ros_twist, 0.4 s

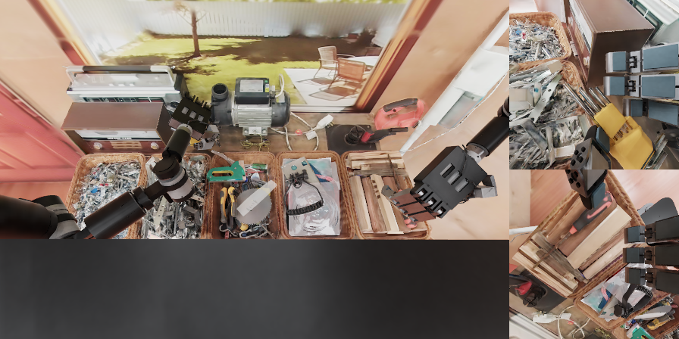R 289 -480 202, 38 -8 -92, 9 -99 12, 60, tips -113 -58 135, -121 -126 136, -96 -146 136, -73 -166 129. L 532 209 136, -23 43 -88, 88 48 1, 17, tips -110 68 130, -110 112 118, -67 108 120, -45 126 114. Base. Head 0 63. Camera 42 0 864, 45 -1 -89, 0 -100 1

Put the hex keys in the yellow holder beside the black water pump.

right_twist: {linear: {x: 0.000, y: 0.000, z: 0.000}, angular: {x: 0.00, y: 0.00, z: 0.00}}
right_gripper: {position: 0.060}
right_thumb: {thumb_x: 0.000, thumb_y: 0.000, thumb_z: 0.000}
right_index: {index_x: 0.000, index_y: 0.000, index_z: 0.000}
right_middle: {middle_x: 0.000, middle_y: 0.000, middle_z: 0.000}
right_ring: {ring_x: 0.000, ring_y: 0.000, ring_z: 0.000}
left_twist: {linear: {x: 0.008, y: 0.015, z: -0.007}, angular: {x: 0.00, y: 0.00, z: 0.00}}
left_gripper: {position: 0.016}
left_thumb: {thumb_x: 0.000, thumb_y: 0.000, thumb_z: 0.000}
left_index: {index_x: 0.000, index_y: 0.000, index_z: 0.000}
left_middle: {middle_x: 0.000, middle_y: 0.000, middle_z: 0.000}
left_ring: {ring_x: 0.000, ring_y: 0.000, ring_z: 0.000}
cmd_vel: {linear: {x: 0.000, y: 0.000}, angular: {z: 0.000}}
head: {pan: 0.00, tilt: 0.00}
